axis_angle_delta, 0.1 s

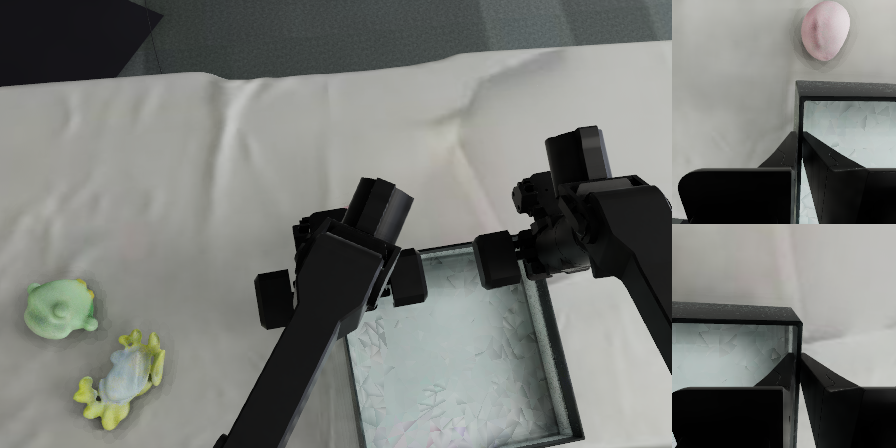R 458 -235 127, 19 2 -98, 8 -100 0, 2. L 441 17 129, 23 2 -97, 7 -100 -1, 2. Camera 204 46 944, 37 -4 -93, -11 -99 0

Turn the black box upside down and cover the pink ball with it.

right position: 0.0 0.0 0.3; rotation: -0.53 -0.67 0.52 0.6; gripper: 0.0
left position: 0.0 0.0 0.0; rotation: -0.96 0.28 0.05 0.2; gripper: 0.0
